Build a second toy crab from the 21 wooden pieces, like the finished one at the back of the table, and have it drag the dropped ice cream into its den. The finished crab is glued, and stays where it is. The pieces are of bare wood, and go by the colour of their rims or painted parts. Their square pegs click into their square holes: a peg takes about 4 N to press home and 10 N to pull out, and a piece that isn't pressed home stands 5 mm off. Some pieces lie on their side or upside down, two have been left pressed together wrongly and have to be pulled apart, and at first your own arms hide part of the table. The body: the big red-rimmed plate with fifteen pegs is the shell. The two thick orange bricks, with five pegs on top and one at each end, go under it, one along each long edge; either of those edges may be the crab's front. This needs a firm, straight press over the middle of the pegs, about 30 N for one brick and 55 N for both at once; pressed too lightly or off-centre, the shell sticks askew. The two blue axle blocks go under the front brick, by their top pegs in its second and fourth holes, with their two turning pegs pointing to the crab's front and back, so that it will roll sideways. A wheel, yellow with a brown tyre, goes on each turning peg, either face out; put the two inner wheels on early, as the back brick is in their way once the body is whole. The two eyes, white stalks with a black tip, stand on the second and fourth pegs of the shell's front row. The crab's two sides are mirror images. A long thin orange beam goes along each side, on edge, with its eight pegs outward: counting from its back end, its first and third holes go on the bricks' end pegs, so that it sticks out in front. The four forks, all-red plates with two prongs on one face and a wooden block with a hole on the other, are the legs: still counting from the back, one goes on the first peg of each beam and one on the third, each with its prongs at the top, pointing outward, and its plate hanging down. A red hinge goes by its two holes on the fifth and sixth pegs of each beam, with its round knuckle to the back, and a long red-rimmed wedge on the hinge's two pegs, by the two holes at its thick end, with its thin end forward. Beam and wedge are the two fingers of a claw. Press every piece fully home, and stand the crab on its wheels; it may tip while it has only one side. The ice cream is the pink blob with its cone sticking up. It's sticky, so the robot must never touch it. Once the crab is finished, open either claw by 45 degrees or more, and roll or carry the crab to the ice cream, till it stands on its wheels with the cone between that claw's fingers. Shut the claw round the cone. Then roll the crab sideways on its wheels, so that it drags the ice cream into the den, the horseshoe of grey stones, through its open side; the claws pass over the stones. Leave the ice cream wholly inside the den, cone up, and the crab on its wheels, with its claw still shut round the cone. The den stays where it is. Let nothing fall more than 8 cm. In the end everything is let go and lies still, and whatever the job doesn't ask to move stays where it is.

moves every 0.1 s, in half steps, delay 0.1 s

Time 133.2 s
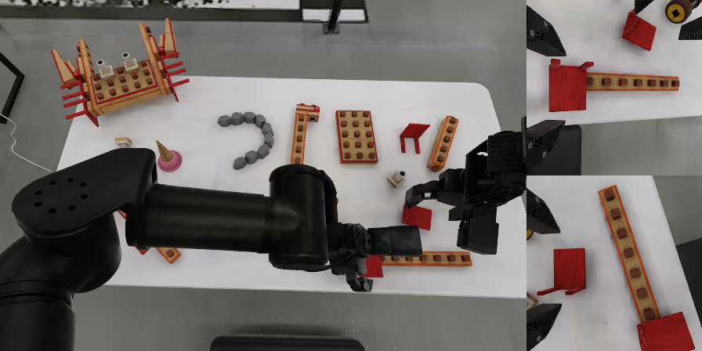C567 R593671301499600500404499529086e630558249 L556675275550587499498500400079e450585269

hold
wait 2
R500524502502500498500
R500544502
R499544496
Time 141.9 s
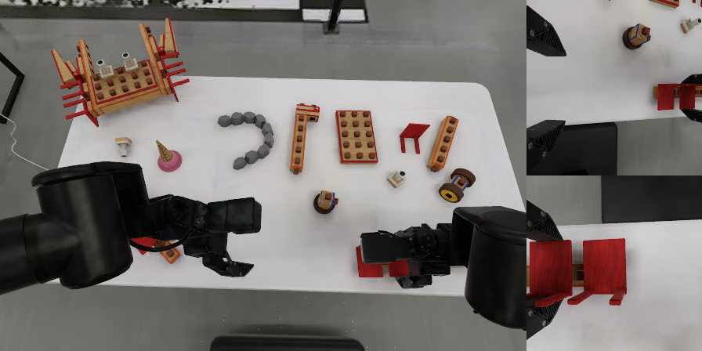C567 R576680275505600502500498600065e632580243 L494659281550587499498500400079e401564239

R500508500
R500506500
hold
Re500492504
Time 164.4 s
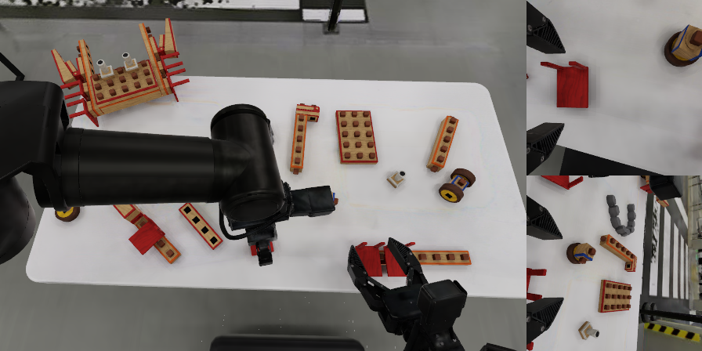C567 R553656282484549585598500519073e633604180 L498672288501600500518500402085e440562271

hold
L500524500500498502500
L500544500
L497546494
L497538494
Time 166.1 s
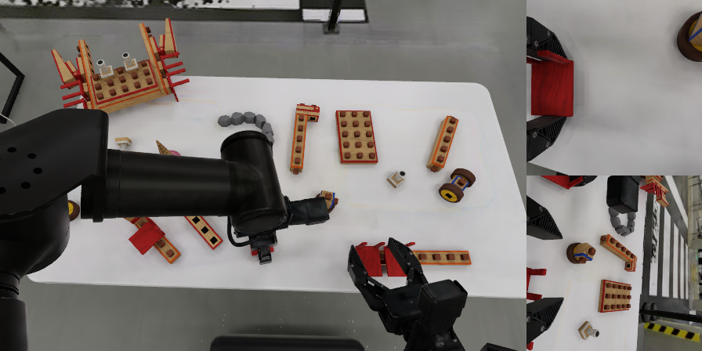C567 R553656282484549585598500519073e633604180 L498687288499600500519500402066e444570271

L498502498500498500460
L498502498500500500460
hold
hold
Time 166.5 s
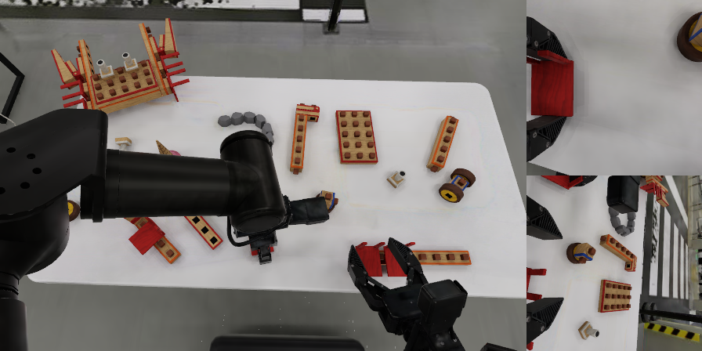C567 R553656282484549585598500519073e633604180 L498687288499600500519500402066e443570271

hold
hold
L486478502500510500490
L473456507500520500490
L463454522502532500490
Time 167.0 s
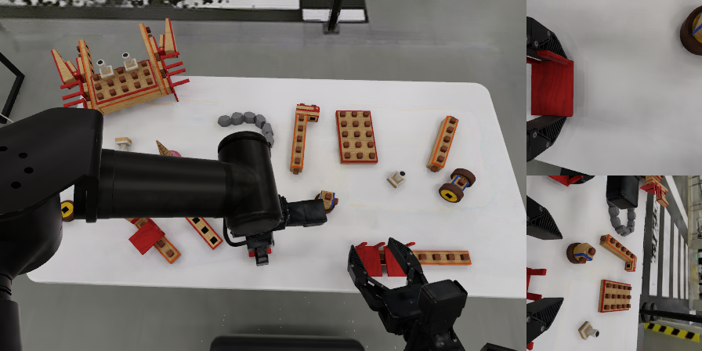C567 R553656282484549585598500519073e633604180 L496685287499600499514499401066e442568271

L459466525502538500490
L449474518500540502490
L449474520500540500490
L449474520502540500490
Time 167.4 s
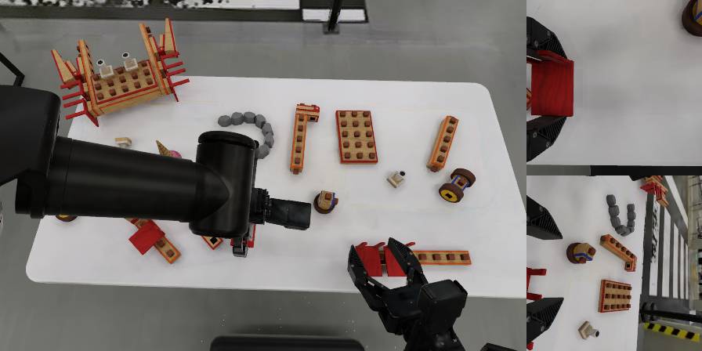C567 R553656282484549585598500519073e633604180 L487679291500600499486499401066e436557270

L445476519502538500490
L449476520500538500490
L447476522500536502490
L468482516502522502490
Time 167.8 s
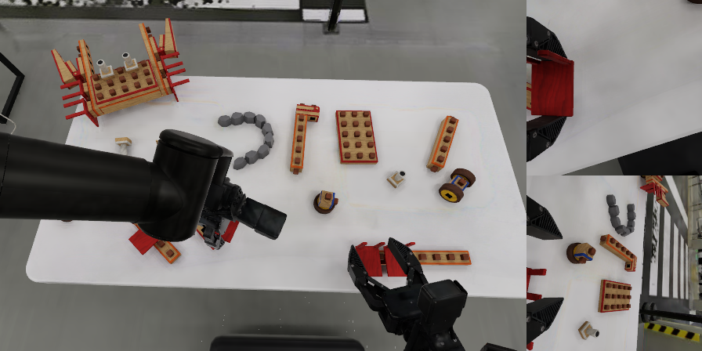C567 R553656282484549585598500519073e633604180 L477675294500600499458499409066e429549266

L472484517502518500490
L474484515502524498490
L467484518502520500490
L480486514502512502490
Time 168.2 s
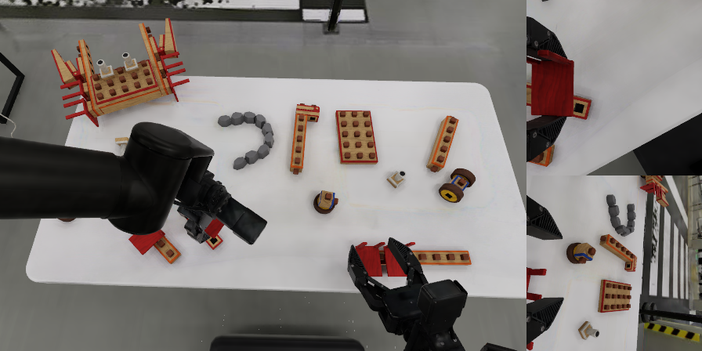C567 R553656282484549585598500519073e633604180 L471673296500600499444500417066e426545263

L484488514502512500490
L486488512502512500490
L482490514502510500490
L486488512502510500490
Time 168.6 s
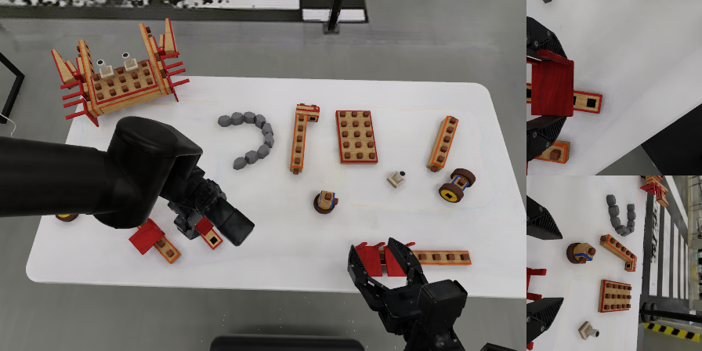C567 R553656282484549585598500519073e633604180 L468672297500600500437499423066e424543262

L484490512500510500490
L488490513500510500490
L488490513502508500490
L495492511
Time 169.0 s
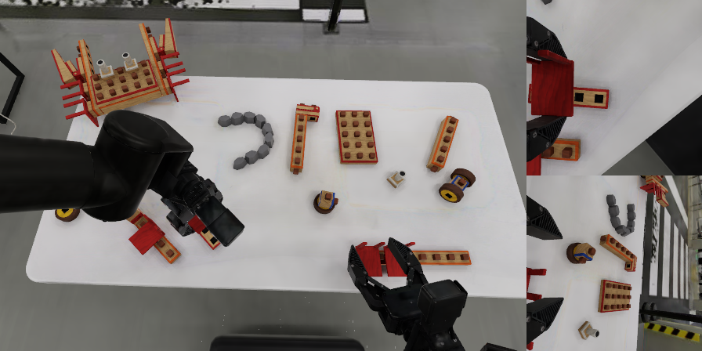C567 R553656282484549585598500519073e633604180 L465671298500600499431499428066e424542261

L499494508
L501494508
L501494506
L501494506
L501496504
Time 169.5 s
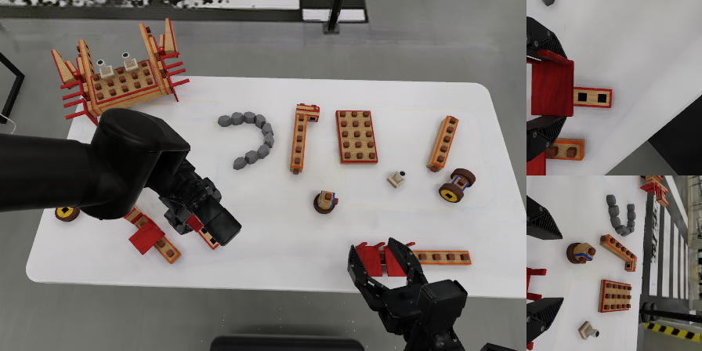C567 R553656282484549585598500519073e633604180 L465670299500600500430500428066e423541261

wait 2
L486502486
L470506468502500502490
L452512450
L451512443502498502490
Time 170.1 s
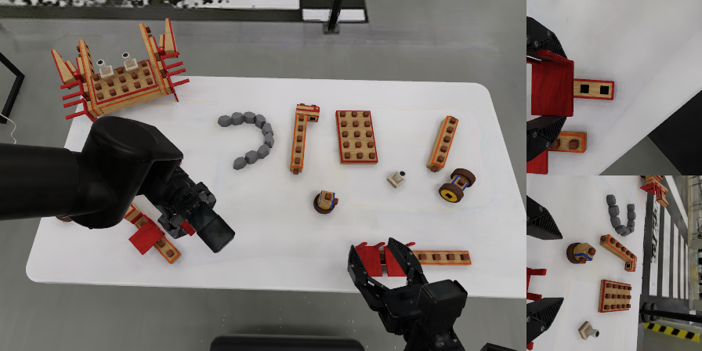C567 R553656282484549585598500519073e633604180 L461671296499600501430500428066e420541258

L456510452
L460510453
L459508457502500500490
L463508457
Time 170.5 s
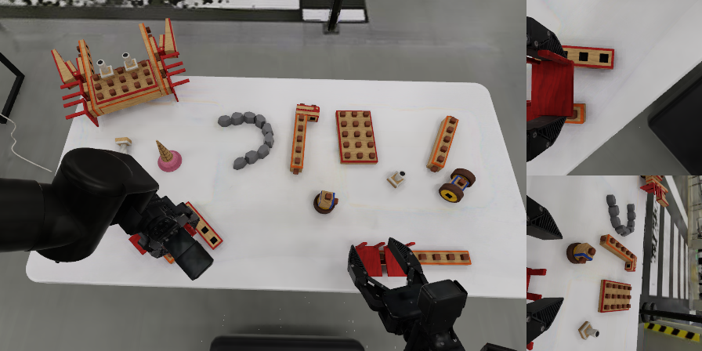C567 R553656282484549585598500519073e633604180 L452672287498600503430500428066e414539253

L474506466
L479512477500498502490
L482516484
L488516482
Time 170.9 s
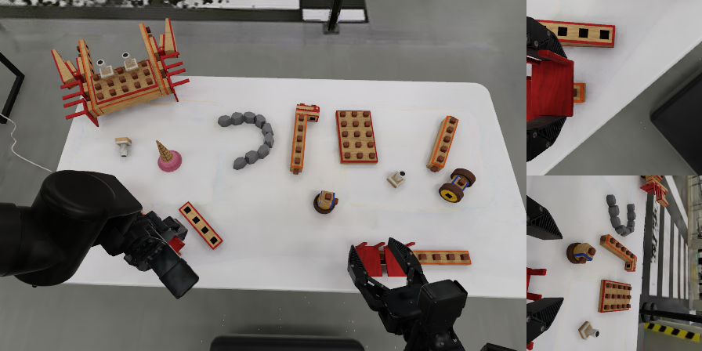C567 R553656282484549585598500519073e633604180 L447674281497600504431500428066e411539249

L490514483
L492514485
L493510489
L495512491
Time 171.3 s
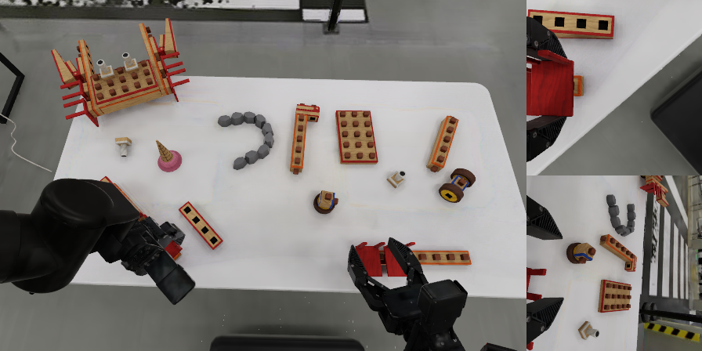C567 R553656282484549585598500519073e633604180 L445676279497600503431500428066e410540249

L499516496
L499518496
L500510498e496512500
L498504498e495508495
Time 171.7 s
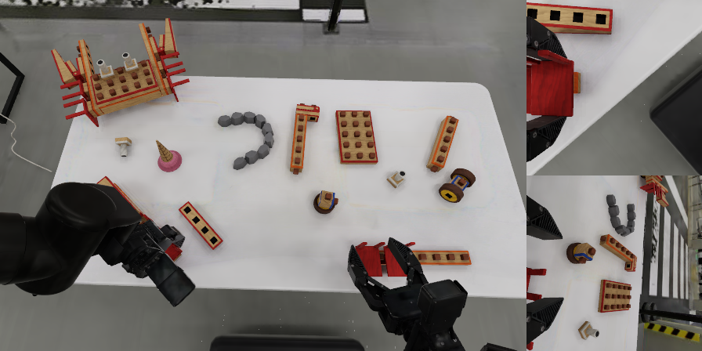C567 R553656282484549585598500519073e633604180 L445678279497600503431500428066e410541250

hold
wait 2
L499504496
L497506492
L497508494
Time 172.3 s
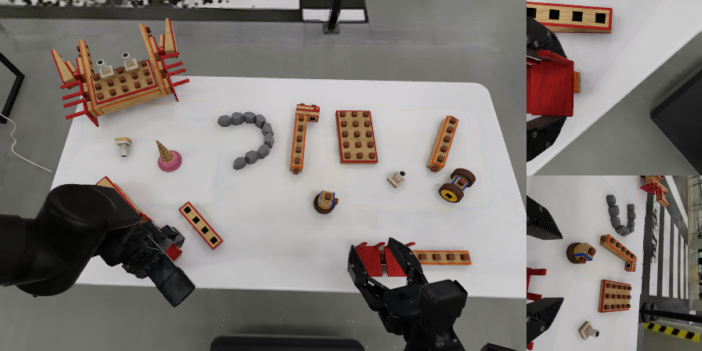C567 R553656282484549585598500519073e633604180 L445679278497600503431500428066e409542249

L499508494
L500508496
L500508500
L500506502
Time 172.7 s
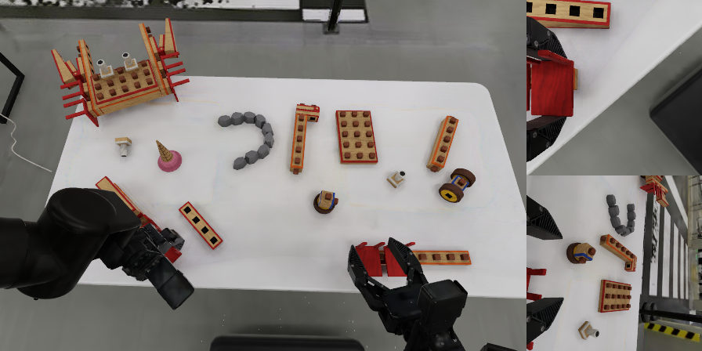C567 R553656282484549585598500519073e633604180 L444680277497600503431500427066e409543249

L500506500
L502506500
L502508502
L502504502
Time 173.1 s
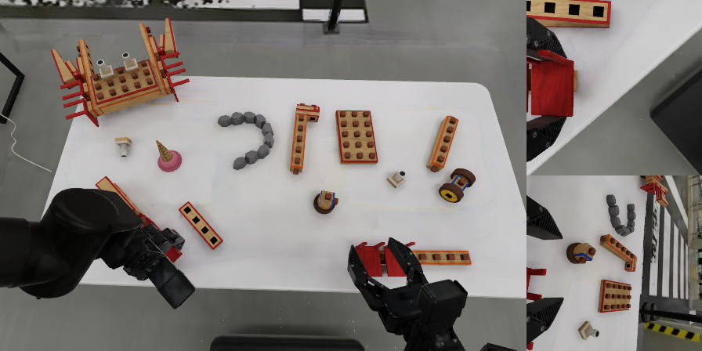C567 R553656282484549585598500519073e633604180 L444681278497600503431500427066e410544250

hold
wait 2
L502506498
L500510498
L499512494498498498490
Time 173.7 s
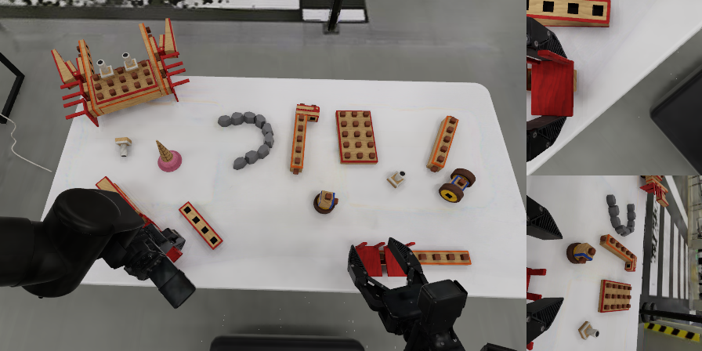C567 R553656282484549585598500519073e633604180 L444682278497600503431500427066e410545250

L497514490
L497510490
L497508492
L500502496
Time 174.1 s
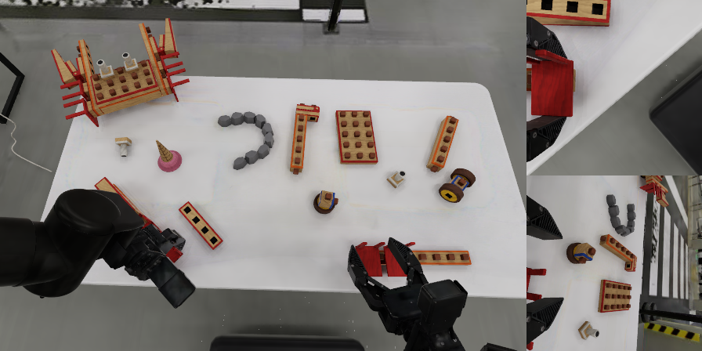C567 R553656282484549585598500519073e633604180 L444683278497600503432500427066e410545250

L502496500500500500490
L502498500500500500515
L502498500500500500515
L500498500500500500514
L500498500500500500506
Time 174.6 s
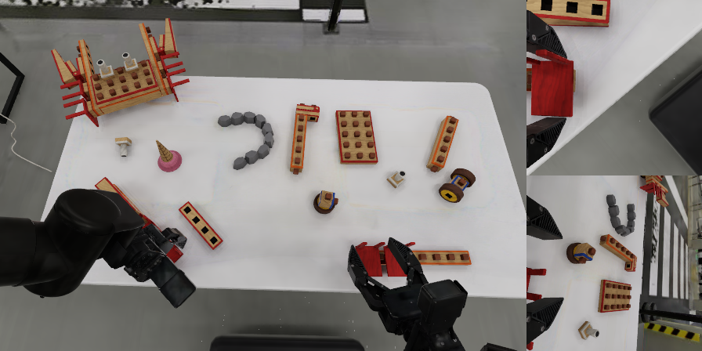C567 R553656282484549585598500519073e633604180 L444683278498600503432500427076e410545251

hold
hold
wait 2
L500466498
L500432496
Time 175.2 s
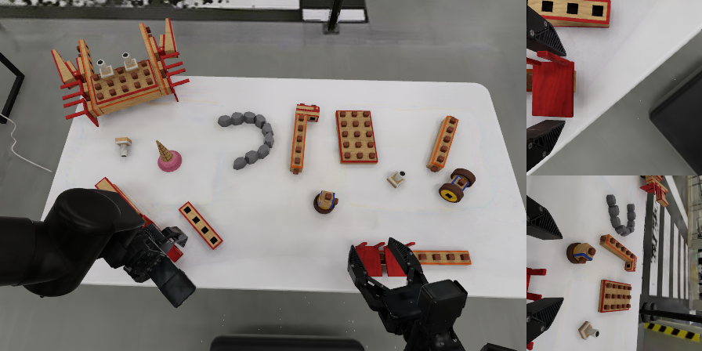C567 R553656282484549585598500519073e633604180 L444682278497600502432500427080e410544250

L504450502
L501484504
hold
hold
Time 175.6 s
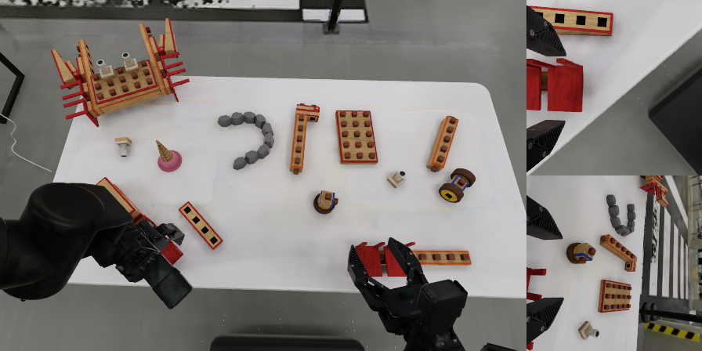C567 R553656282484549585598500519073e633604180 L445675278497600503431500427080e408539246

hold
L489462505500496500500
L479422509500492500500
L460440527502486498500
L441478533502480498500
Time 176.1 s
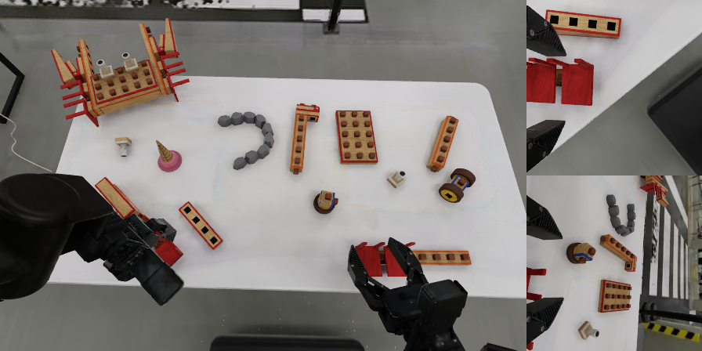C567 R553656282484549585598500519073e633604180 L442666278498600502434500425080e405535241

L428498531500476500500
L449498524502482500500
L448498526502482500500
L442500527500478500500
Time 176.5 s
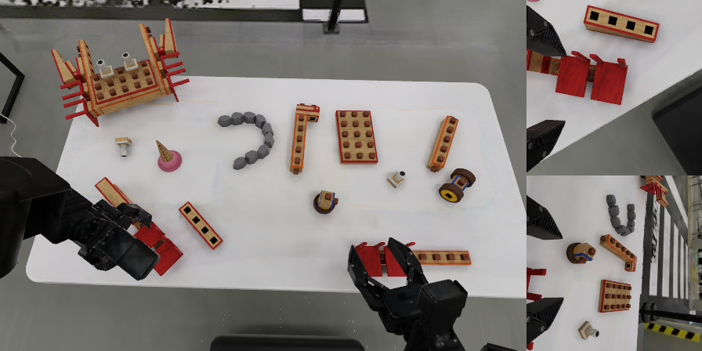C567 R553656282484549585598500519073e633604180 L430665284498600502446501416080e402535235

L429500533500476500500
L451502524500484500500
L449502522500484500495
L442504525500480498495e487524490
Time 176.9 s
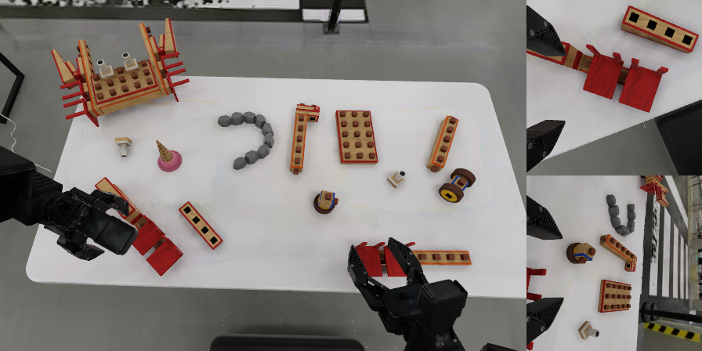C567 R553656282484549585598500519073e633604180 L419665289498600502458501409079e400537233

L430504531500476500500e489528493
L451504522500482500500
L453510524500484500500
L444518525500480498500
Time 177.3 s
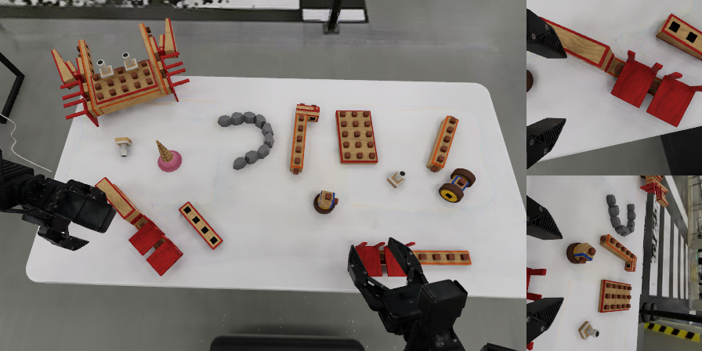C567 R553656282484549585598500519073e633604180 L408665294499600501471501404075e398542233

L432522528500476500500
L451516518500484500500
L453520520500486502500
L448526526498482500500
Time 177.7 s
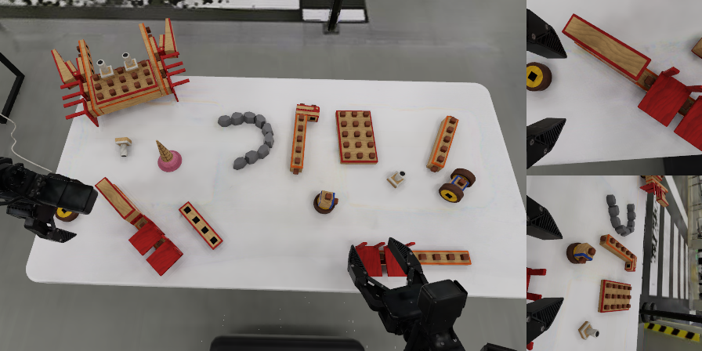C567 R553656282484549585598500519073e633604180 L397669298500600501484501401075e399547236

L442528525498480500500
L451524518500484502500
L462520513500488502500
L472518513500492500500
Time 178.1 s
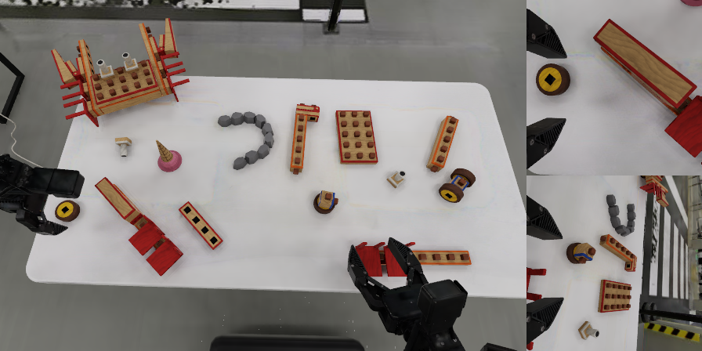C567 R553656282484549585598500519073e633604180 L387673303500600501497500400075e401552241

L476516511500494500500
L481514508498494500500
L485512506
L487510506500496502500
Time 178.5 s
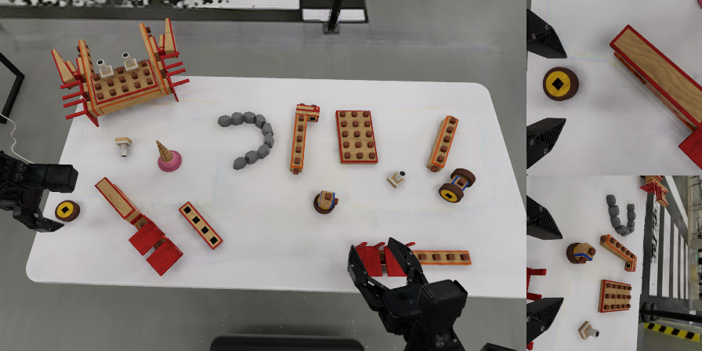C567 R553656282484549585598500519073e633604180 L383676305500600500501500400075e403557244

L489510505
L489508507500496500500
L489510507
L491508505500496500500
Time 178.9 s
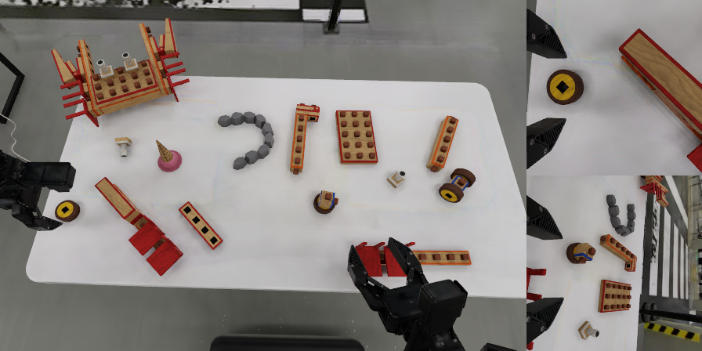C567 R553656282484549585598500519073e633604180 L380678306500600500504500400075e404559245

L498504502
hold
hold
hold
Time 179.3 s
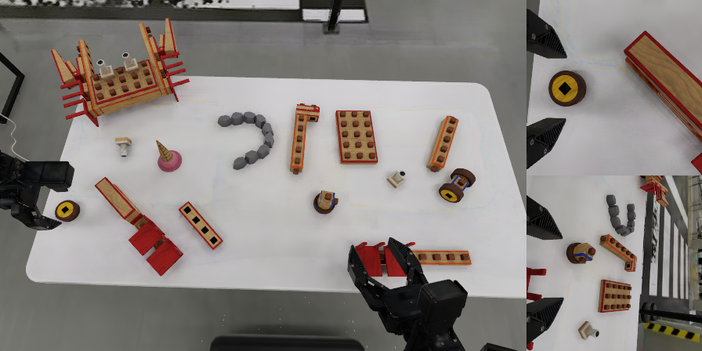C567 R553656282484549585598500519073e633604180 L380678306500600500506500400075e405561246

L502514500
L502524500
L502526498498502500500
L500522500
L500518500
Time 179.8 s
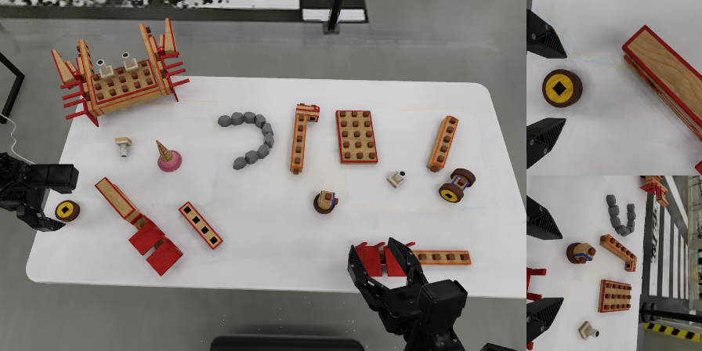C567 R553656282484549585598500519073e633604180 L380682306500600500505500400075e406564247

L500516498
L500514500
L502516502
L500514502
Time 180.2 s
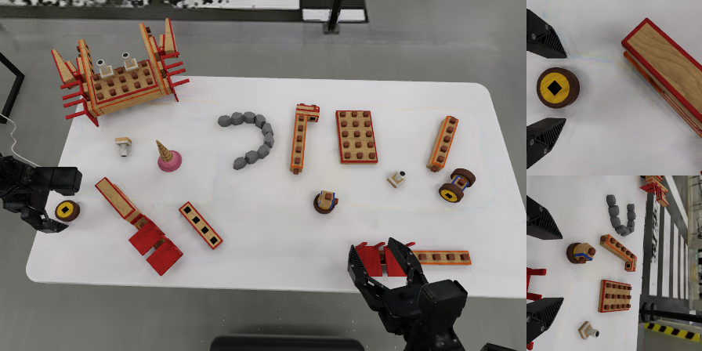C567 R553656282484549585598500519073e633604180 L380685306500600499505499400075e407567248

L500508500500502500460
L500502500500500502460
L502500502500500502460
L502502500500502500460
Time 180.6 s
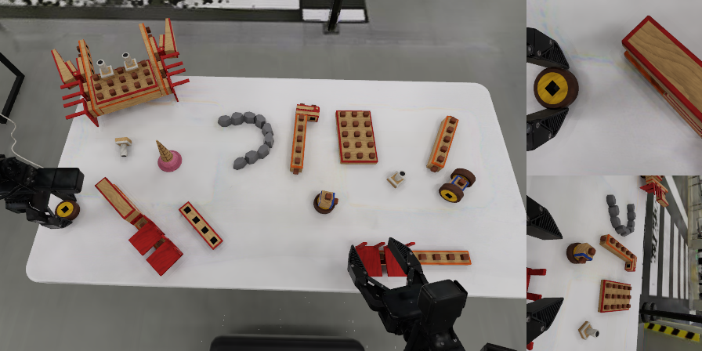C567 R553656282484549585598500519073e633604180 L380686306500600499505499400051e408568249

L500500500500502500460
L498502498500500500460
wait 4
L512474500
L522446501500504500490
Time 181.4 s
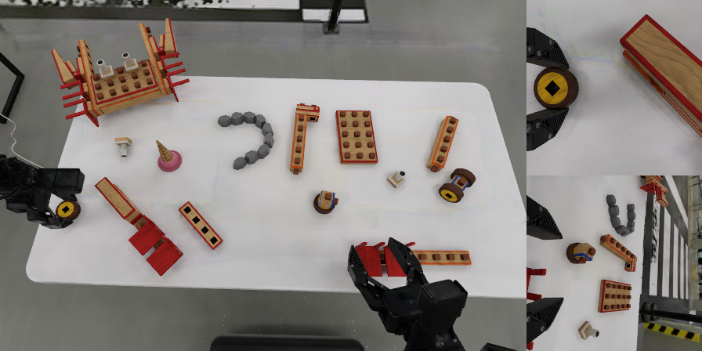C567 R553656282484549585598500519073e633604180 L380686306499600499505499400051e407566248

L555418511502510498490
L579410510502516498490
L603416511502520496490
L607428511502520498490
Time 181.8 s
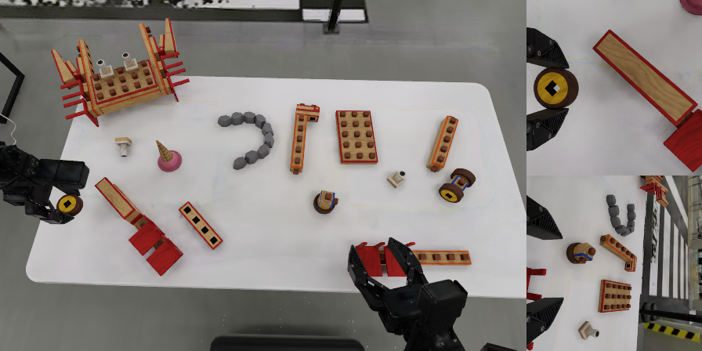C567 R553656282484549585598500519073e633604180 L391672306499600499497499400051e404552244

L596454506500518498490
L582474506500516498490
L574484503500514500490
L552488504500510500490
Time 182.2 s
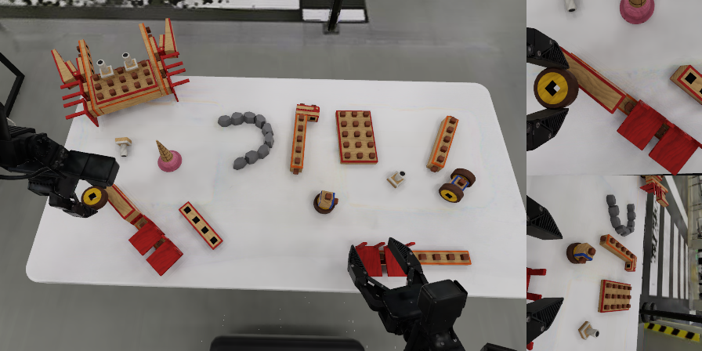C567 R553656282484549585598500519073e633604180 L409664307500600499485499401051e404543243

L556488505500512500490
L564492506500514500490
L582490508502516498490
L556494505502510500490
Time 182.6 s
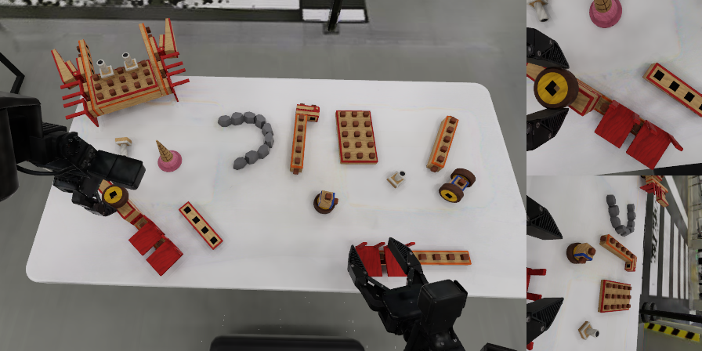C567 R553656282484549585598500519073e633604180 L421663308499600500476499403051e408541246

L556496501500510500490
L566496504500512500490
L578498504498516498490
L556498501498512500490
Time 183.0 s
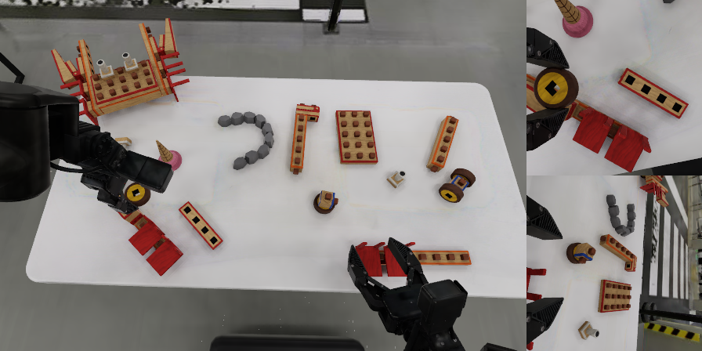C567 R553656282484549585598500519073e633604180 L433662308499600500468500405051e412539250

L554500501500510500490
L566502502500512500490
L578502502500516498490
L556500503500512500490
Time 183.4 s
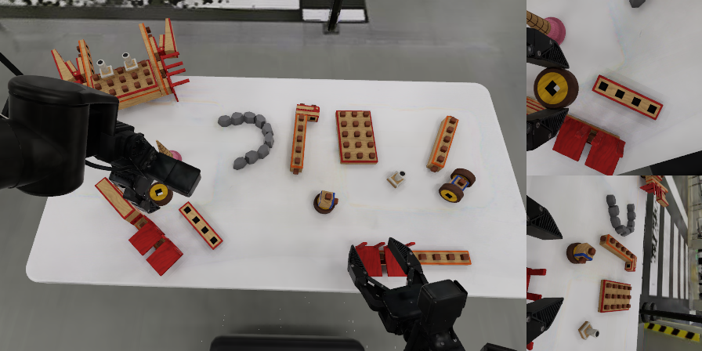C567 R553656282484549585598500519073e633604180 L445662309499600500460500408051e417538255

L554502501500510500490
L564502502500512500490e527506524
L579502500498516500490
L556502501500510500490
